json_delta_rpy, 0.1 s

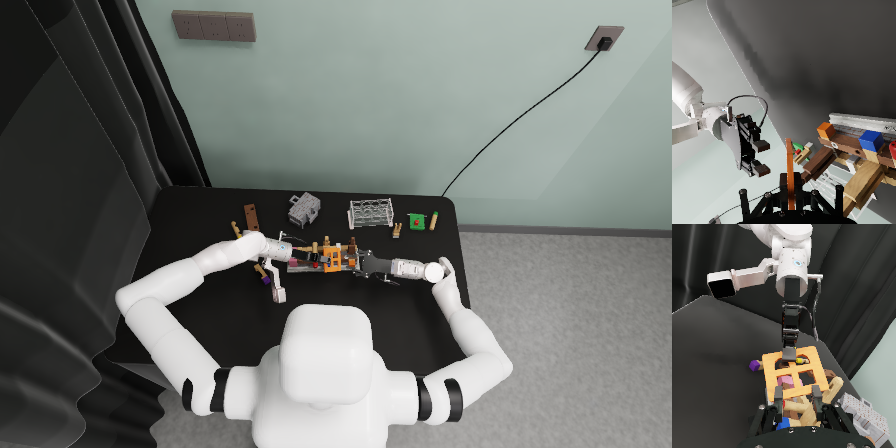R 434 -71 182, 10 100 -1, 89 -9 45, 29. L 433 9 184, 10 -84 -54, 38 53 -76, 6. Camera -137 -11 1309, 53 0 -85, 3 -100 3

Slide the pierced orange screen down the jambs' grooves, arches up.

{"right": {"position": {"x": 1.0, "y": -3.2, "z": -0.5}, "rotation": {"roll": 0.1, "pitch": 1.1, "yaw": -1.6}, "grip": 0.43}, "left": {"position": {"x": 11.0, "y": -1.1, "z": 2.5}, "rotation": {"roll": -0.4, "pitch": -0.2, "yaw": 2.4}, "grip": 0.00}}
